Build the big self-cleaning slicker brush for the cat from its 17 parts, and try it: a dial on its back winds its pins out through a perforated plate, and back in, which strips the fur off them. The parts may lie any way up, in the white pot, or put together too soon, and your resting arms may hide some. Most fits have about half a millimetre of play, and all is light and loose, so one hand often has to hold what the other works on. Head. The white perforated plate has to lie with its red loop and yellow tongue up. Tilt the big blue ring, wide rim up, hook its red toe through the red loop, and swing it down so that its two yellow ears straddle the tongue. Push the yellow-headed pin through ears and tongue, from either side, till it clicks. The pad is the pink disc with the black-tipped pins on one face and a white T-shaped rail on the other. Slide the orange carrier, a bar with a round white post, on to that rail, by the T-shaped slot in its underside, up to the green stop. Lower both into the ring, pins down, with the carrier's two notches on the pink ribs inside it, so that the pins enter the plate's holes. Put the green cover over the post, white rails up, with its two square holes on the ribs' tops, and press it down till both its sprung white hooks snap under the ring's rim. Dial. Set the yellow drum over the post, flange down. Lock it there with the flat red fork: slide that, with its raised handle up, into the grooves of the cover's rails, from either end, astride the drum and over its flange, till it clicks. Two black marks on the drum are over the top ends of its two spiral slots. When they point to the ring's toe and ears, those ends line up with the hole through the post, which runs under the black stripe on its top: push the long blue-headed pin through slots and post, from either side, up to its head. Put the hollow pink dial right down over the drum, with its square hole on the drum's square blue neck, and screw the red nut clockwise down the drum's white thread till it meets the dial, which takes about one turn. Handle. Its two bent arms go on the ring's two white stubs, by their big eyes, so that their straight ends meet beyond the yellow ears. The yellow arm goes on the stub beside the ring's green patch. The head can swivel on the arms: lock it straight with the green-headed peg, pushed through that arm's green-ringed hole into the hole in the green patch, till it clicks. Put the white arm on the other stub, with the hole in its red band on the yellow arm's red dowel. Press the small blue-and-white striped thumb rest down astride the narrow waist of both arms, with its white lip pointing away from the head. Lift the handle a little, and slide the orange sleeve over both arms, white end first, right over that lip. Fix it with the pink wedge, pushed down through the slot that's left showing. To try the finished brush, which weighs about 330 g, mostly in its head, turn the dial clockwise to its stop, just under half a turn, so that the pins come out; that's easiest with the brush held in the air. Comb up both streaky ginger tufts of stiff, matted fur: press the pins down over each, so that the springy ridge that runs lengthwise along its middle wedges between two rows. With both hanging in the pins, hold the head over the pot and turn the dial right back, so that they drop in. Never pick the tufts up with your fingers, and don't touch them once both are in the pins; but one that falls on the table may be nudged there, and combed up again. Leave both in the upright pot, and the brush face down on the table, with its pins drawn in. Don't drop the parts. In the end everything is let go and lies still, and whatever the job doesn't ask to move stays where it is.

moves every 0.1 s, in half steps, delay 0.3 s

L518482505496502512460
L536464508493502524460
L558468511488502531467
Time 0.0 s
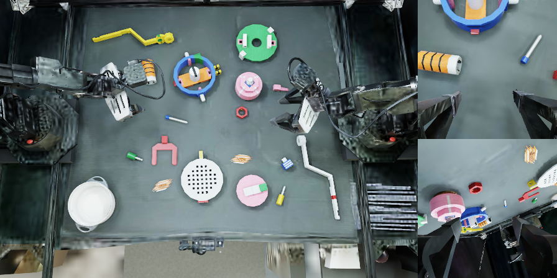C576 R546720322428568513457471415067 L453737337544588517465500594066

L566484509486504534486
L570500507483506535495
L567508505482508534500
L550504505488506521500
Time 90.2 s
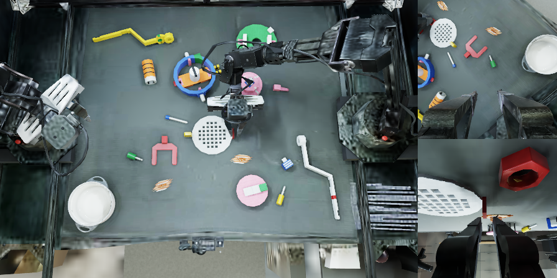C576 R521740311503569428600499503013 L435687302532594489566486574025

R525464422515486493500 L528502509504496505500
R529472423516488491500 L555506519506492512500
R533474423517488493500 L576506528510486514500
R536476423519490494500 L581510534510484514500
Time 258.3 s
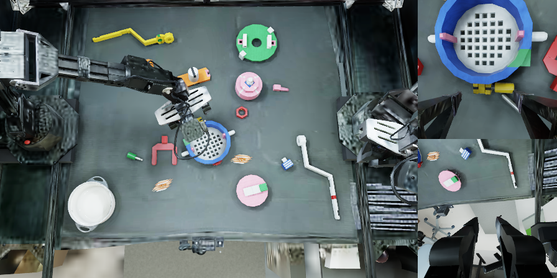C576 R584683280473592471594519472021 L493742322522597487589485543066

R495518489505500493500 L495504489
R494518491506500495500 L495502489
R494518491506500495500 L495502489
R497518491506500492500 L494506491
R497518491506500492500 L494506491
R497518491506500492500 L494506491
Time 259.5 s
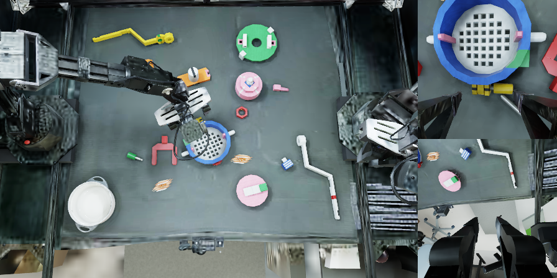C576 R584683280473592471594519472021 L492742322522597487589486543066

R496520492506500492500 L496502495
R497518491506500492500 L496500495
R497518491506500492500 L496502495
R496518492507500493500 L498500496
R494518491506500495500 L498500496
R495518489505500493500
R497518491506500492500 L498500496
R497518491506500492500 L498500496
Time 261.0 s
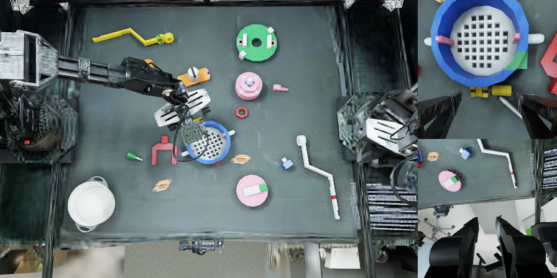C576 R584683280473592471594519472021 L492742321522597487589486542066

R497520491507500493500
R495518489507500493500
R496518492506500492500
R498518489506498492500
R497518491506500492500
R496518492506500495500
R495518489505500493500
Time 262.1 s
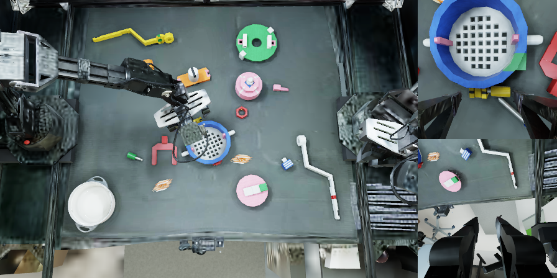C576 R584683280473592471594518472021 L492743321521597487590486542066

R497518491505498493500
R497518491507498493500
R494518491506500495500
R495518489506500495500
R497518491506500492500
R498518489506500492500
R495518489505500493500
R495518489505500493500
R497518491506500492500
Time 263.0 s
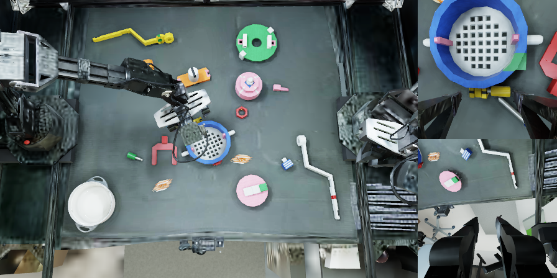C576 R584683280473592471594518472021 L492743321521597487590486542066

R497518491506500492500
R497518491506500492500
R497518491505498493500
R495518489505500493500
R494518491506500495500 L501500503
R495518489506500492500 L502498504502498501500
R497518491506500492500 L502498504
R497518491506500492500 L503498502
R497518491505500493500 L504498501
R494518491506500495500 L504498498
R494518491506500495500 L504498498
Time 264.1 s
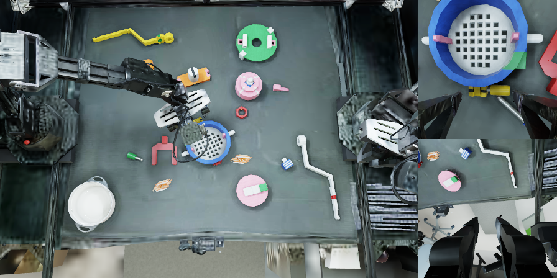C576 R584683280473592471594518472021 L492743321521597488589486543066

R496518492506500492500
R498518489506500492500
R498518489506500492500 L504498501
R495518489505500493500
R494518491505500493500 L506498499
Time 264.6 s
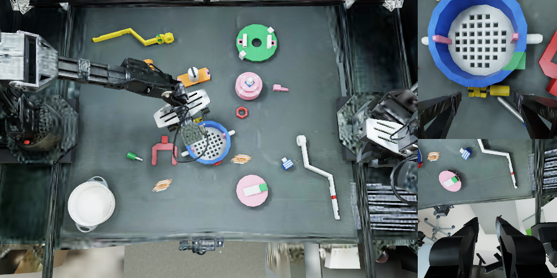C576 R584683280473592471594519472021 L492743321521597488589486543066

R494518491505500493500
R496518492507500493500
R496518492507500493500
R497518491506500492500
R495518489505500493500
R495518489505500493500
R495518489505500493500
R495518489506500492500
R497518491506500492500
R495518489505500493500
R494518491506500495500
R494518491506500495500
R497518491506500492500
R497518491506500492500
R497518491506500492500
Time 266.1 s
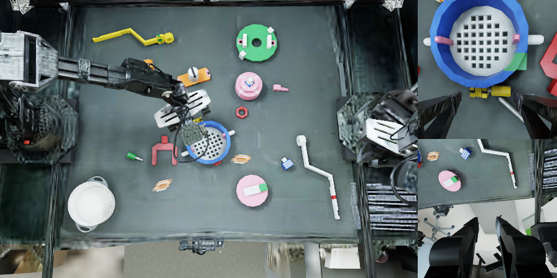C576 R584683280473592471594519472021 L492742321521597488589486543066

R497518491505500493500
R495516489505500493500
R495518489506500492500
R495518489506500492500
R496518492506500495500 L499504502
R497518491505500493500 L499508502
R495516489505500493500 L497510501
R497518491505500493500 L497512501
R495518489505500493500 L494514501
R495518489506500492500 L494516501
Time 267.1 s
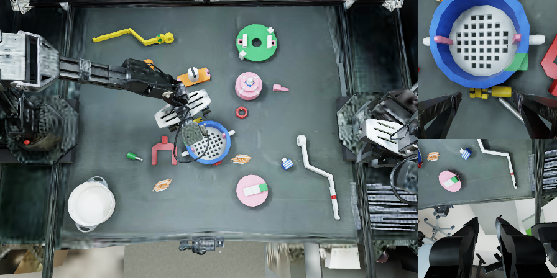C576 R584683280473592471594519472021 L493743321521597488589486543066

R497516491505500493500 L492518502
R497518491506500492500 L489520502500502500500
R497518491506500492500 L489518502
R494518491506500495500 L487518501
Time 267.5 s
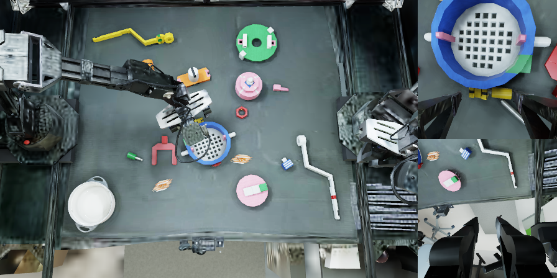C576 R584683280473592471594518472021 L493745321522597488589485544066

R495518489506500495500 L487516501
R495518489505500493500 L489510502
R497518491506500492500 L489506502
R497518491506500492500 L492498502
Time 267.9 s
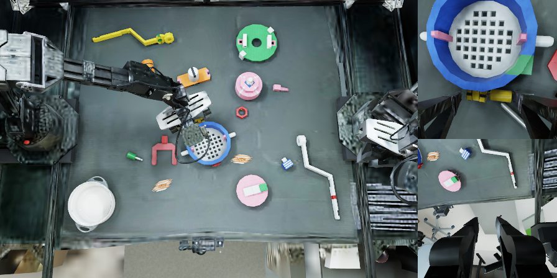C576 R584683280473592472594519472021 L493746321524596488589484544066

R497518491506500492500 L492500502
R498518489506500492500 L493500503
R497518491506500492500 L493500503
R495518489506500492500 L495498504
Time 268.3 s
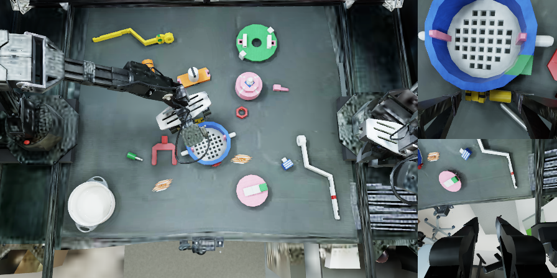C576 R584683280473592471594518472021 L493747321523597488589485544066

R495518489505500493500 L495500504
R495518489506500495500 L496498502
R494518491506500495500 L493498503
R495516489505500493500 L495500504
R498516489505498493500 L495498504
R498518489505500493500 L496498502
R497518491505500493500 L496498502
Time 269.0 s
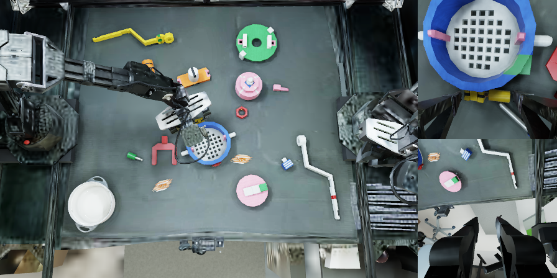C576 R584683280473592472594519471021 L493747321523597488589485543066

R497518491506498492500 L495500504
R497518491506498492500 L496498502
R496518492505500493500 L495500504
R494518491506500495500 L496498502
R494518491506500495500 L496498502
R495518489506500492500 L495500504
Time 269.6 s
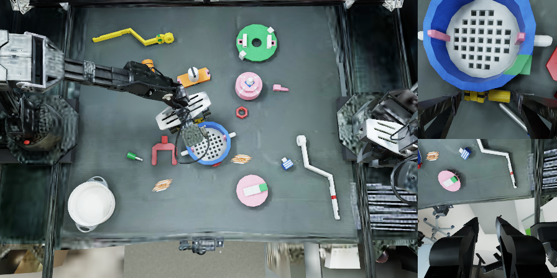C576 R584683280474592471594518472021 L493747321523597488589485543066

R497518491506500492500 L496498502
R497518491506500492500 L495500504
R497520491506500492500 L495500504
R497518491505500493500 L496498502
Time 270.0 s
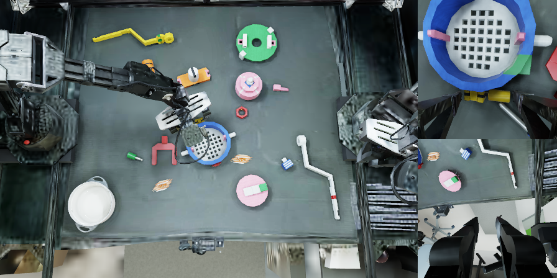C576 R584683280473592471594519472021 L493747321523597488589485543066

R495518489505500493500 L495500504
R495518489505500493500 L495500504
R495518489505500493500 L495500504
R496516492505500493500 L496498502
R497518491507500493500 L496498502499502502460
R496516492505500493500 L493500503499502502460
R496518492506500492500 L496500502500500500460
R495518489505500493500 L497500505500500500460
R495518489506500495500 L497500505500500500460
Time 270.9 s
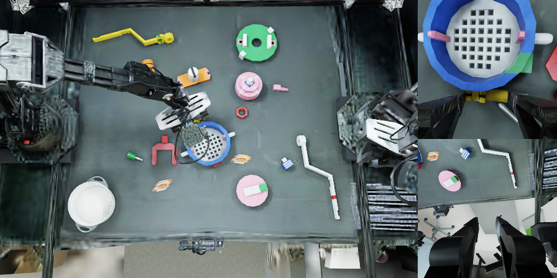C576 R584683280473592471594519472021 L493747320522597487589485543054

R496518492507500493500 L497500505
R497518491506500492500 L497500505
R498518489505500493500 L497500505
R495518489505500493500 L497500505
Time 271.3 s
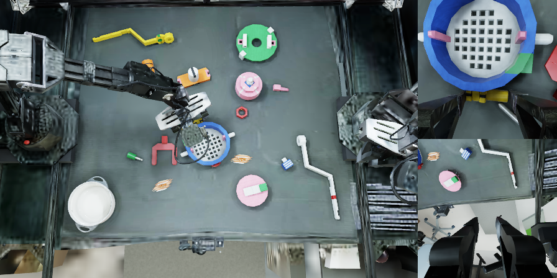C576 R584683280473592471594519472021 L493747320522597487589485543054

R495518489505500493500 L498500503
R497518491506500492500 L497500505
R497516491505500493500 L495500504
R497518491506500492500 L495500504
R497518491506500492500 L498498503
R497518491506500492500 L498500503
R497518491505500493500 L498500503
R497518491505500493500 L498500503
R497518491505500493500 L497500505
R495520489506500492500 L495500504
R495520489507500493500 L496500502
R495520489507500493500 L495500504
R497518491506500492500 L496500502
R498518489505500493500 L496500502
R497518491505500493500 L498498503
R497518491505500493500 L496500502
R497518491506498492500 L496500502
